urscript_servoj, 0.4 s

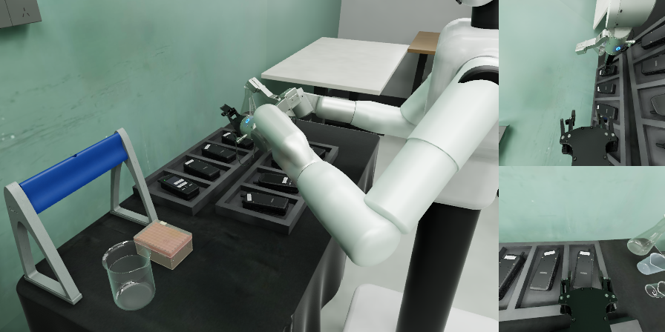R joints 30 6 -20 -72 28 41 -29, 653 -170 75, 81 -8 -58, -6 -100 5, 65. L joints -34 44 44 -103 16 9 -21, 555 87 228, 76 -58 -28, -48 -20 -86, 52. Camera 46 928 650, 41 -76 -50, -88 -47 0
servoj([0.5249, 0.1016, -0.3528, -1.2484, 0.4898, 0.7228, -0.5064]) # right
rq_move(20) # right
servoj([-0.5849, 0.7602, 0.7647, -1.8016, 0.2829, 0.1645, -0.3713]) # left
rq_move(66) # left

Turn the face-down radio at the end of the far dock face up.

servoj([0.6013, 0.0442, -0.3264, -1.1689, 0.6008, 0.7802, -0.6386]) # right
rq_move(21) # right
servoj([-0.7021, 0.7394, 0.8223, -1.8242, 0.3523, 0.1735, -0.4902]) # left
rq_move(68) # left
